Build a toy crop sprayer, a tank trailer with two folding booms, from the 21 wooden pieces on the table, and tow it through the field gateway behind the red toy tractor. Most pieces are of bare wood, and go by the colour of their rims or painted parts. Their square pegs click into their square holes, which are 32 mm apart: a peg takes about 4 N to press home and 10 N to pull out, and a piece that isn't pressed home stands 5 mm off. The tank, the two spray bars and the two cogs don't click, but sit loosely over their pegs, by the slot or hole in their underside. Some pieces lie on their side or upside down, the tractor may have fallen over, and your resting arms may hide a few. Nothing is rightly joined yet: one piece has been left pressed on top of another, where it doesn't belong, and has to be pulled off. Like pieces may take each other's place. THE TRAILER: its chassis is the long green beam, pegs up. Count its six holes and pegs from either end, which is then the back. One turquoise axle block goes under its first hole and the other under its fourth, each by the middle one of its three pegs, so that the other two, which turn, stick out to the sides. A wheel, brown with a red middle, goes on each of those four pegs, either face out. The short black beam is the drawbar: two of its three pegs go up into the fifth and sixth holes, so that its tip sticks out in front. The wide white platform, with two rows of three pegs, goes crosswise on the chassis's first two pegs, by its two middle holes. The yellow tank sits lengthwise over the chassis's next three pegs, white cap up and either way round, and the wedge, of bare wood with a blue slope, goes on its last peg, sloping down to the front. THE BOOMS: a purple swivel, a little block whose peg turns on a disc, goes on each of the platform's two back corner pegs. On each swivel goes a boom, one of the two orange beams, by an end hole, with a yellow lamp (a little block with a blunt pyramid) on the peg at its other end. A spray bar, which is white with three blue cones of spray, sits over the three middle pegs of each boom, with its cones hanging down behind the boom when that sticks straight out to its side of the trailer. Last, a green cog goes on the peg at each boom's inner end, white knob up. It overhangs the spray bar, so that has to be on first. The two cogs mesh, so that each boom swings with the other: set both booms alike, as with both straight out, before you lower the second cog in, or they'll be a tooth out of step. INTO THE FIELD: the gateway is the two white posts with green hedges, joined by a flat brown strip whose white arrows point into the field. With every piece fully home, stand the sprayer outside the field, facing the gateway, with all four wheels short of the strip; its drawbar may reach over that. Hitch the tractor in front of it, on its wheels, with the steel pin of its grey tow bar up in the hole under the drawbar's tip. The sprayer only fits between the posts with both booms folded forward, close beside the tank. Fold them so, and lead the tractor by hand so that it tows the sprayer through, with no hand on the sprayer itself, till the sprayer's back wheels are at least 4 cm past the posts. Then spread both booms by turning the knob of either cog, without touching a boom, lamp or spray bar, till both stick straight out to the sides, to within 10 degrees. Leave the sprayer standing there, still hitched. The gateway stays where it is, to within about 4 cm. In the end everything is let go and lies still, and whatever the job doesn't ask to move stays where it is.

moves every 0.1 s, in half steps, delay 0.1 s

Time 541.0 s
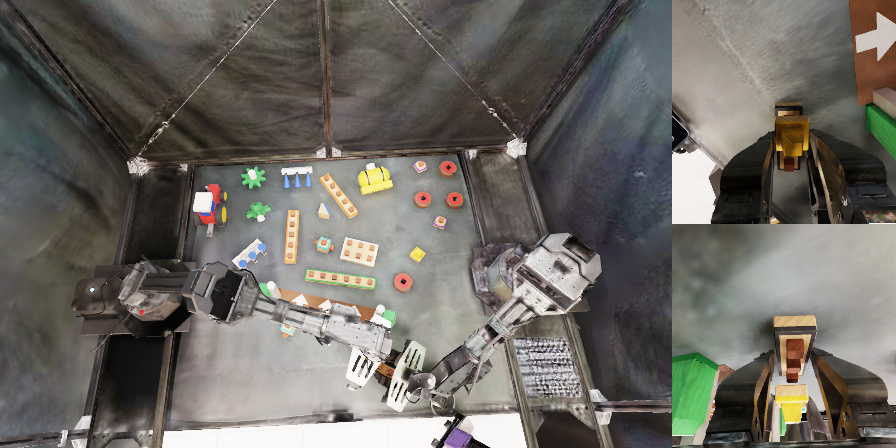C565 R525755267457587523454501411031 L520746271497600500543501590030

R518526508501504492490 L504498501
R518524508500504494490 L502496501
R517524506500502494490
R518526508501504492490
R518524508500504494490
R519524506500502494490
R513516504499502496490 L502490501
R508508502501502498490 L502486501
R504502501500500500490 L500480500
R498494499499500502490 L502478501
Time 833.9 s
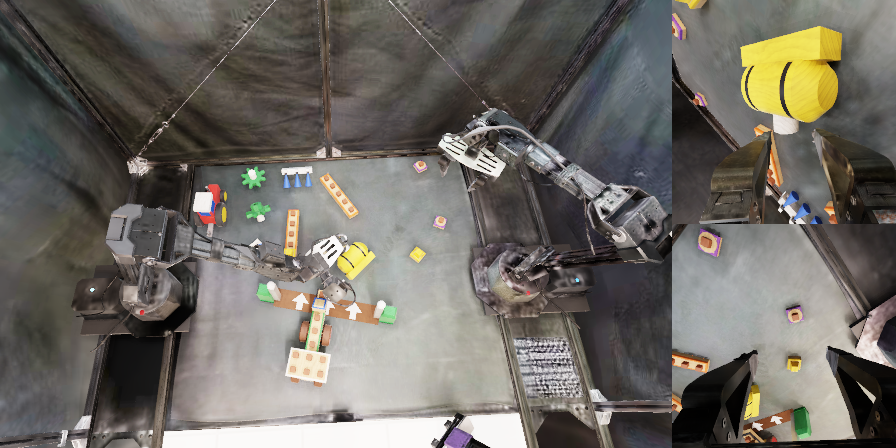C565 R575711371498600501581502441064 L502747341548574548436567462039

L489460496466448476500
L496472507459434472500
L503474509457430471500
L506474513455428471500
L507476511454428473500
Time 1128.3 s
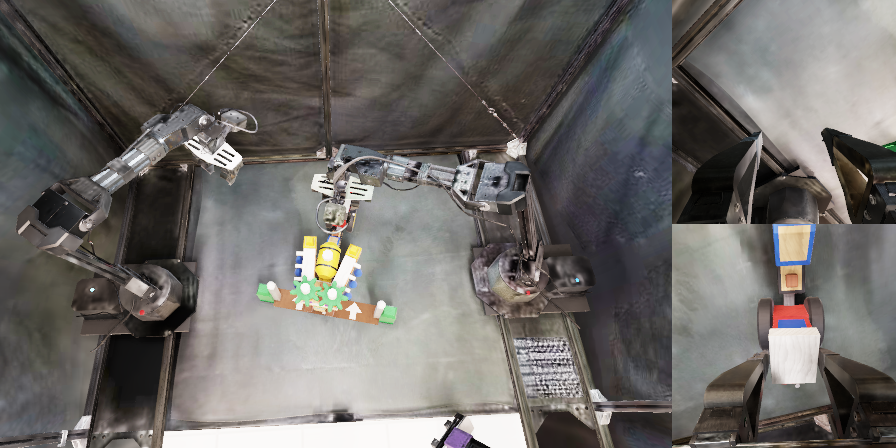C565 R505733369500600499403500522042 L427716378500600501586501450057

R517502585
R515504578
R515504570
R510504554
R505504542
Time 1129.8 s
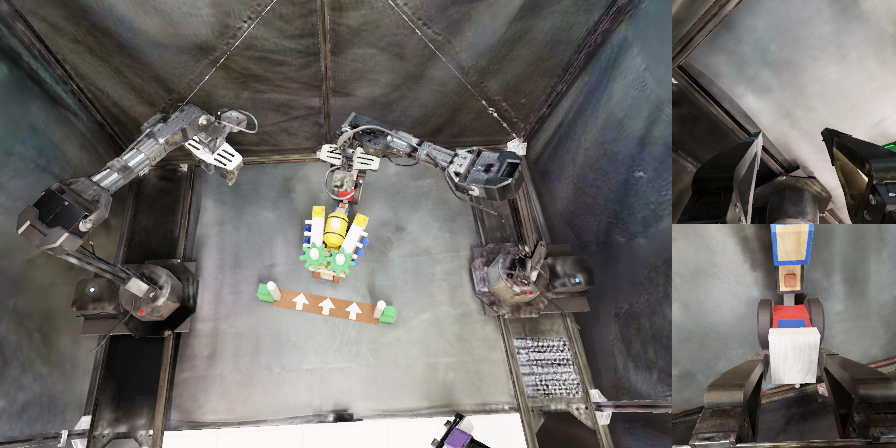C565 R510733389500600499403500523042 L427716378500600501586501450057

hold
hold
hold
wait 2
R499502497500500500516 L500500500500500500487
R500502500500500500516 L500500500500500500487
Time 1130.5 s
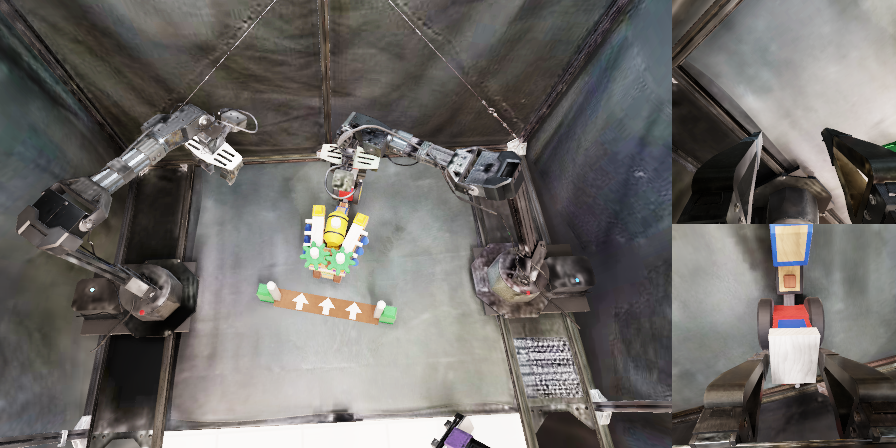C565 R510733389500600499403500523042 L427716378500600501586501450055

R500500500500500500514 L498500499500500500492
hold
hold
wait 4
R500486500
R500474500
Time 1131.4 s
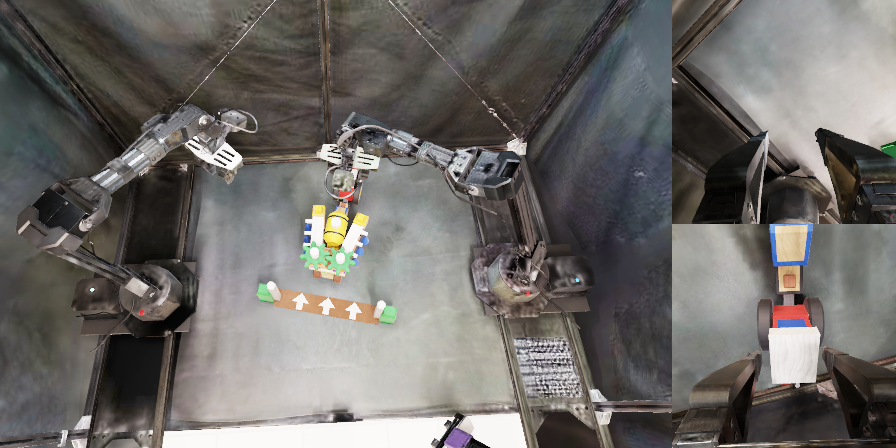C565 R510733390500600499403500523056 L427716378500600501586501450045

R506450500500506500500
R512434502500514500500
R537434510501542503500
R558438517503568503500
R575452520501580503500
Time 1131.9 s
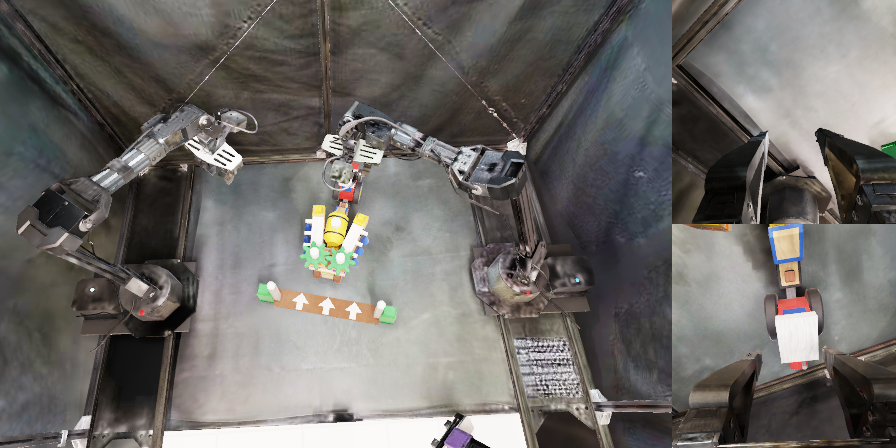C565 R513724390501600498408501538056 L427716378500600501586501450045

R580466518499584502500
R581472509499584502500 L516498495500506500500
R583478504499584502500 L534494492500514500500
R582482501499584502500 L571492481501530498500
R582484499499584502500 L605486473501544498500
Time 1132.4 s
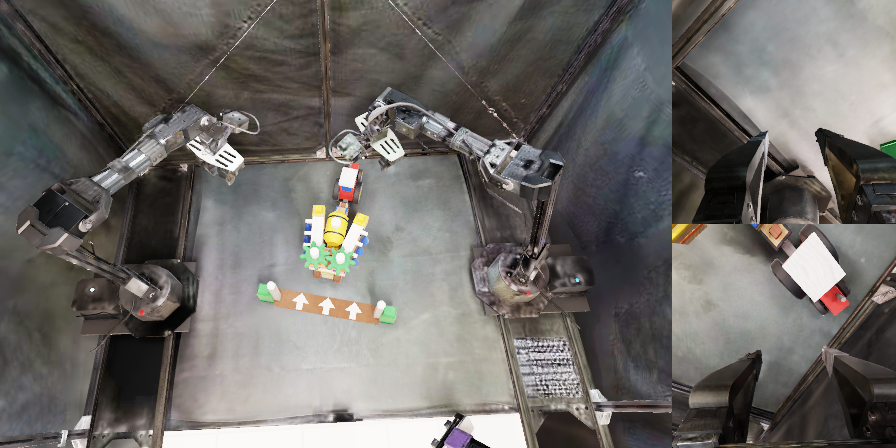C565 R530718393500600499451501587056 L430716377500600501584501446045

R582488493499584502500 L629488453500554500500
R581490490499584502500 L639488442500558500500
R580494486500582500500 L637488427500560500500
R583498485500582500500 L633488419500560500500
R581500482500584500500 L624488408500558500500
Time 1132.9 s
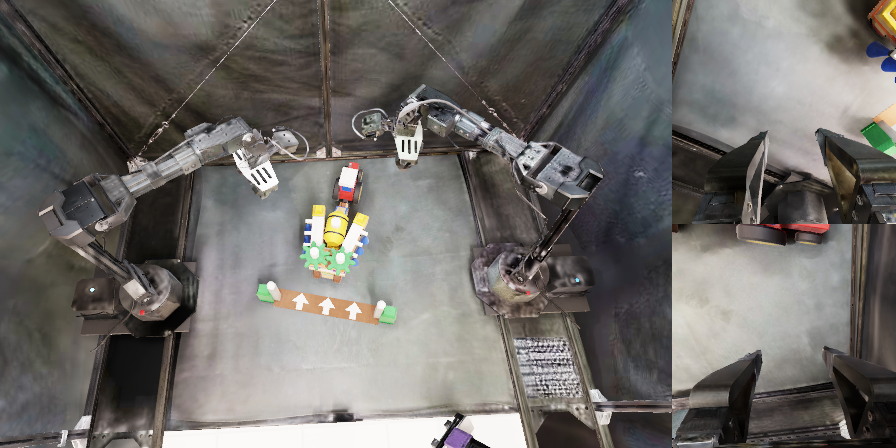C565 R548715390499600499515501599056 L455713365501600501557500418045

R580504480500584500500 L619490398501558498500
R574506478500578500500 L612490389501558498500
R569510476500572500500 L603492382501556498500
R553512479500554500500 L588494384500550500500
R538510485500538500500 L577494386500548500500
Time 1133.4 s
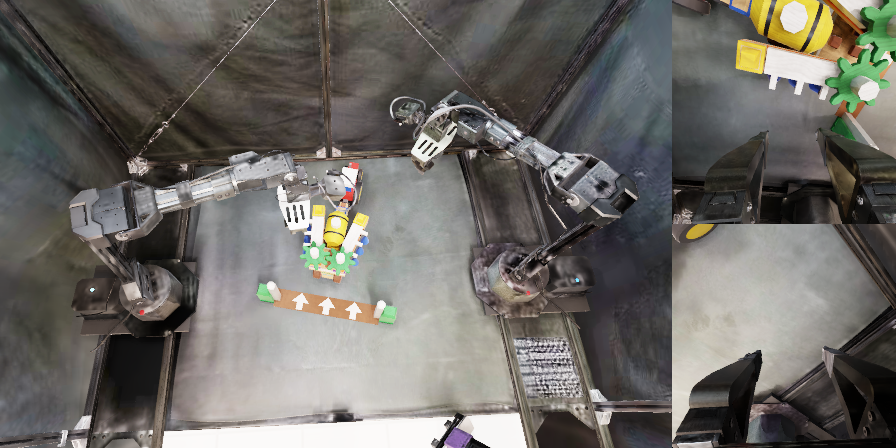C565 R563715386499600500569501572056 L478712342501600500519500402045

R521508492500520500500 L557494414501536498500
R512506495500508500500 L540496435501526498500
R505506497 L524496466501514498500
R504506499 L515496486501506498500
R503508499 L511496493
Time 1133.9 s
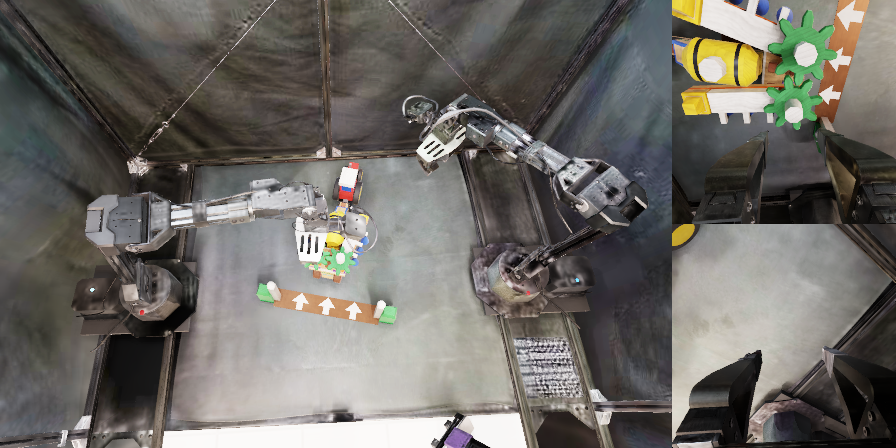C565 R566715384498600500577501564056 L486711327501600500498500400045

R504508499 L510496495
R504506499 L508498496
L508498494
L506498494
L506500494
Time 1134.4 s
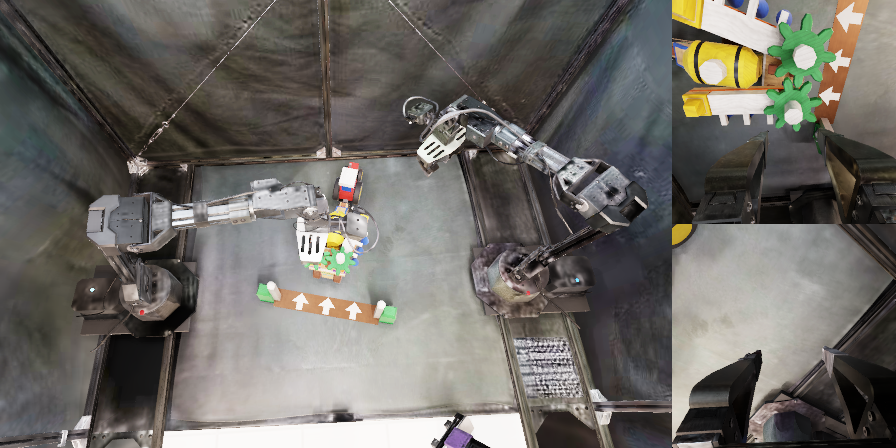C565 R566716384499600500577501563056 L487711327502600500498500400045

L503500499
hold
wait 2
L498512499
L498524499
L496546499499502502500
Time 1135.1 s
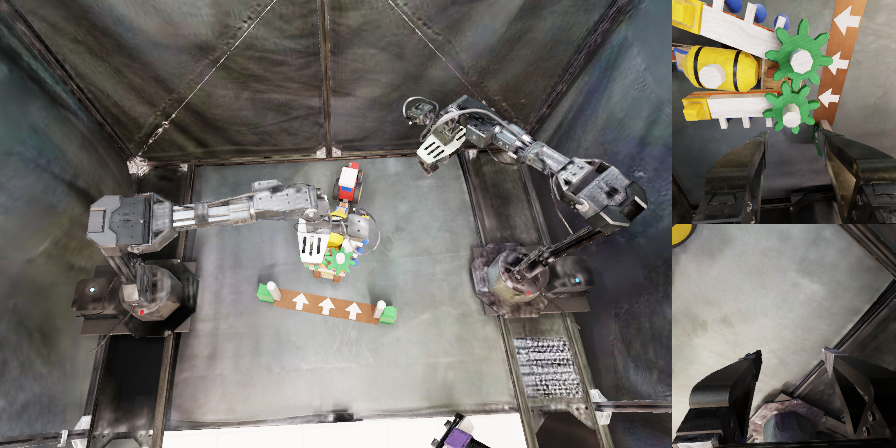C565 R566716384499600500577501563056 L488711327503600500497500400045

L496560499
L494558498
L494548498
L492530499
L494518500
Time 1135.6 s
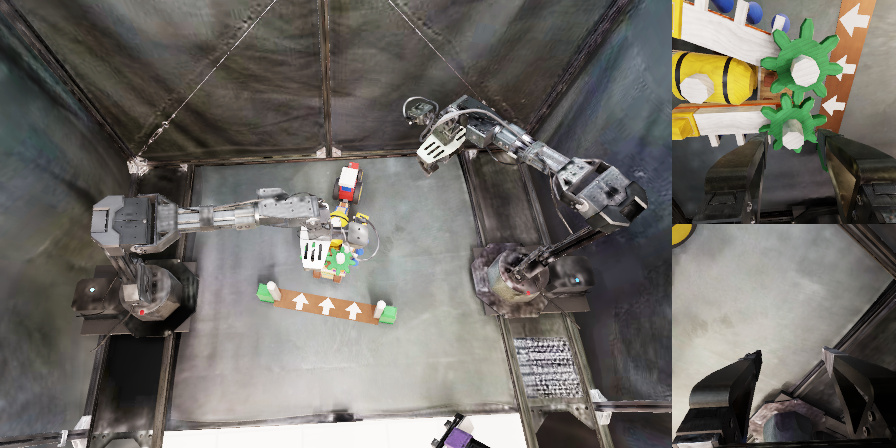C565 R566716384499600500577501563056 L488720327503600500496500400045

L492510499
L494508500
L494510500
L494508500
L494508500
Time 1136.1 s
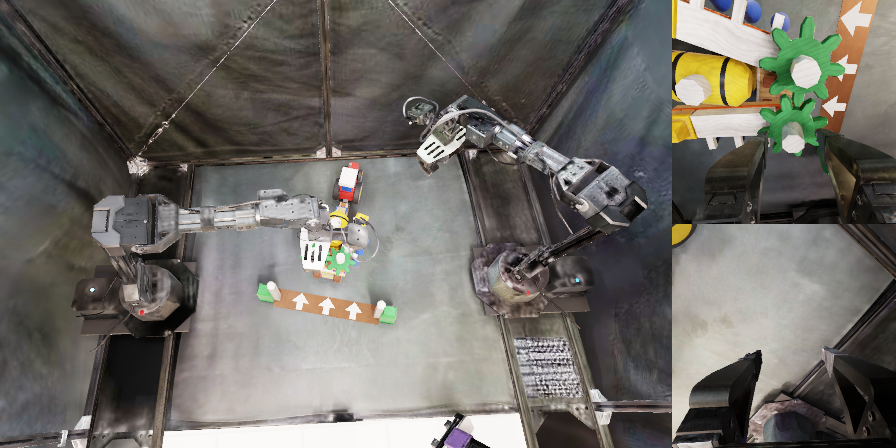C565 R566716384499600500577501563056 L488721327502600500496500400045

hold
hold
hold
hold
hold
L500500500500500500460
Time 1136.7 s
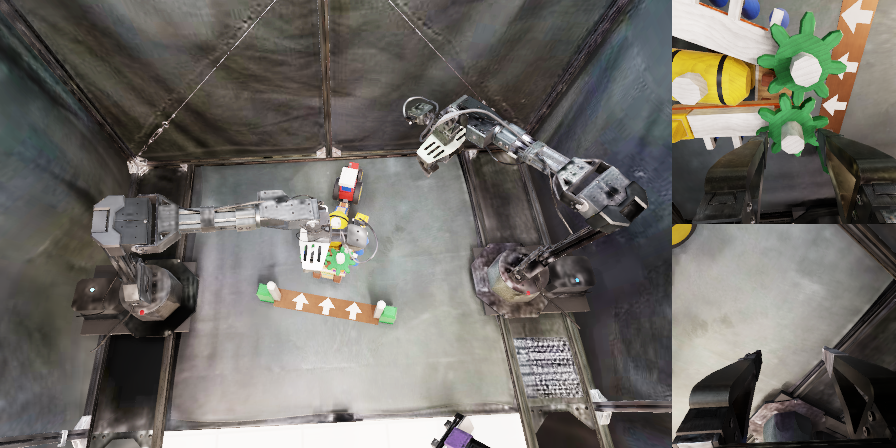C565 R566716384499600500577501563056 L487722327502600500496500400045

L500500500500500500460
L500500500500500500470
L500500500500500500481
L500500500500500500482
L500500500500500500482
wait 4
L500498500500484500490
L502498501503468499490
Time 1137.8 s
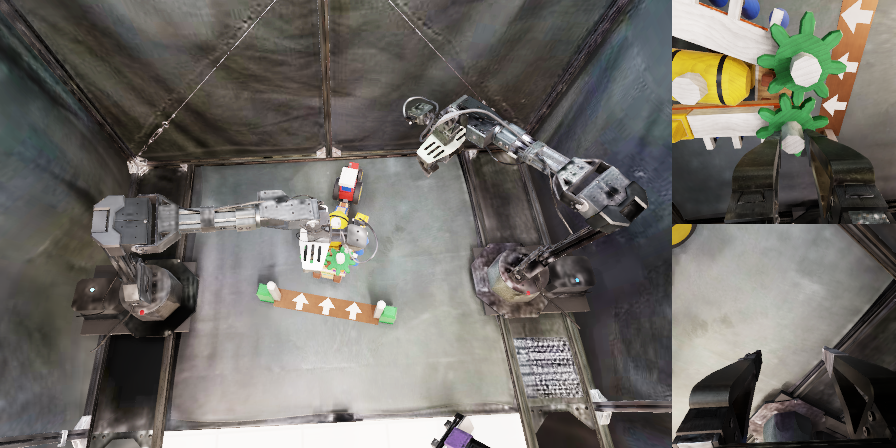C565 R566716384499600500577501563056 L487722327502600500497500400019

L499498502502452501490
L501498503500444500490
L501498503500440500490
L503500503500440500490
L503498505500440500490
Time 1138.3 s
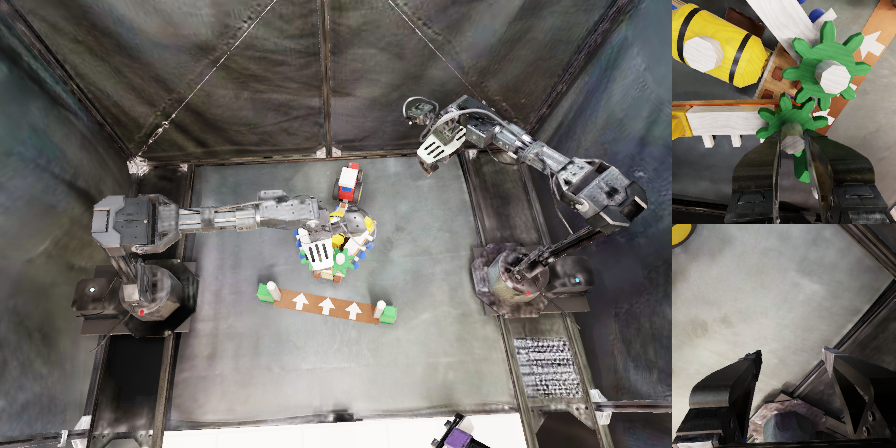C565 R566716384499600500577501563056 L488722326501600501534500406019

L503498503500438500490
L503498503500438500490
L503500505502438501490
L503498505500438500490
L504498506500438500490
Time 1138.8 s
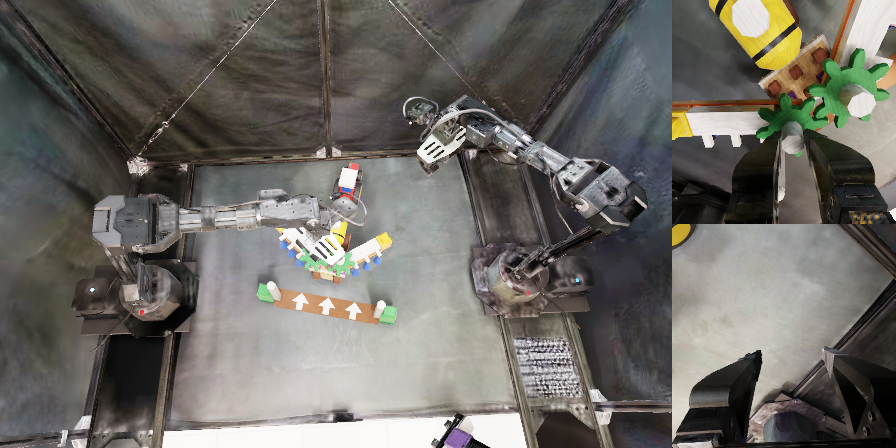C565 R566716384499600500577501563056 L488722326501600501574500432019

L502498507500438500490
L502500507502438501490
L504500508503444499490
L501500509503452499490
L502498507501464498490
